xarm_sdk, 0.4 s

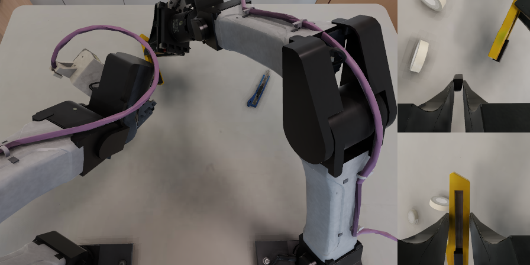R 465 96 101, 39 72 -57, 35 -69 -63, 25. L 318 117 98, 73 16 -67, 55 -71 43, 10. Camera 44 -1 580, 39 -2 -92, -2 -100 1
right.set_servo_cartesian([464.6, 96.3, 101.4, -132.3, -31.8, -3.0])
right.set_gripper_position(248)
left.set_servo_cartesian([318.5, 116.6, 98.1, 147.2, -37.2, 59.2])
left.set_gripper_position(101)

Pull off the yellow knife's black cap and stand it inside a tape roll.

right.set_servo_cartesian([475.9, 79.7, 86.5, -147.5, -38.1, 0.2])
right.set_gripper_position(0)
left.set_servo_cartesian([311.0, 168.8, 117.5, 154.3, -37.7, 60.5])
left.set_gripper_position(0)
